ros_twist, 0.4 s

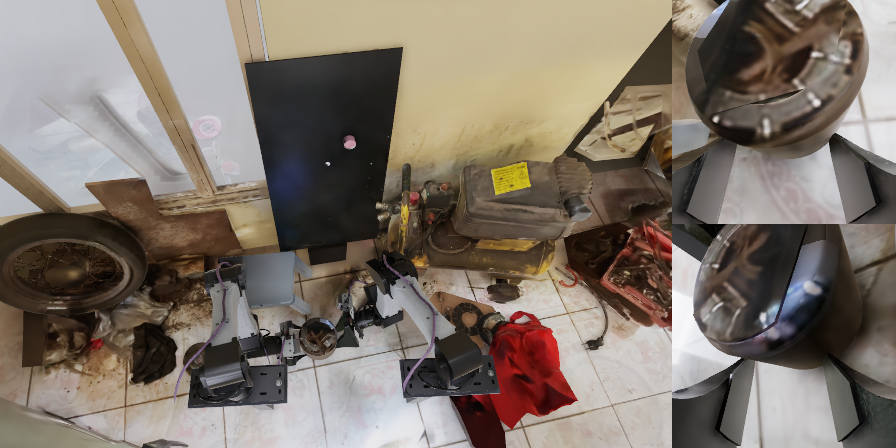R 186 2 50, -19 92 -33, 87 0 -50, 61. L 175 117 50, 16 -92 -35, -97 -9 -21, 81. Camera -112 34 1413, 46 -3 -89, -4 -100 1

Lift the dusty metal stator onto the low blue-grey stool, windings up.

right_twist: {linear: {x: 0.000, y: 0.000, z: 0.001}, angular: {x: 0.00, y: 0.00, z: 0.01}}
right_gripper: {position: 0.060}
left_twist: {linear: {x: -0.001, y: 0.003, z: 0.003}, angular: {x: -0.01, y: -0.01, z: -0.01}}
left_gripper: {position: 0.067}
